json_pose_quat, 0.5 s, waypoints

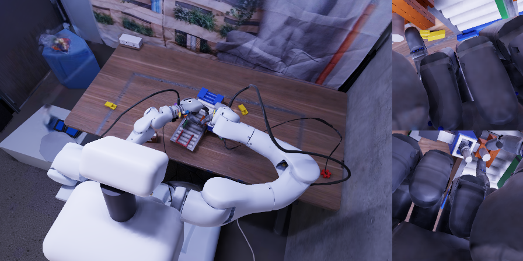R 474 -70 208, -14 34 -93, -89 36 27, 62, tips -58 -128 242, -53 -202 242, -19 -136 143, 4 -133 146, 21 -137 140. L 526 -33 111, 10 -30 -95, 99 -10 13, 20, tips -79 150 215, -78 179 215, -35 142 113, -14 142 110, 7 145 107. Camera -170 -242 1221, 48 18 -86, 34 -94 0
{"right": {"position": [0.474, -0.070, 0.208], "rotation": [0.033, -0.535, 0.824, 0.184], "gripper": 0.062, "thumb": [-0.058, -0.128, 0.242], "index": [-0.053, -0.202, 0.242], "middle": [-0.019, -0.136, 0.143], "ring": [0.004, -0.133, 0.146], "little": [0.021, -0.137, 0.140]}, "left": {"position": [0.526, -0.033, 0.111], "rotation": [0.145, 0.738, 0.656, -0.064], "gripper": 0.020, "thumb": [-0.079, 0.150, 0.215], "index": [-0.078, 0.179, 0.215], "middle": [-0.035, 0.142, 0.113], "ring": [-0.014, 0.142, 0.110], "little": [0.007, 0.145, 0.107]}}

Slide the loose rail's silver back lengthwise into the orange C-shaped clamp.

{"right": {"position": [0.474, -0.071, 0.208], "rotation": [0.033, -0.535, 0.825, 0.181], "gripper": 0.064, "index": [-0.053, -0.201, 0.242], "middle": [-0.019, -0.135, 0.144]}, "left": {"position": [0.524, -0.028, 0.130], "rotation": [0.144, 0.738, 0.656, -0.065], "gripper": 0.024, "thumb": [-0.079, 0.151, 0.215], "middle": [-0.035, 0.142, 0.114]}}
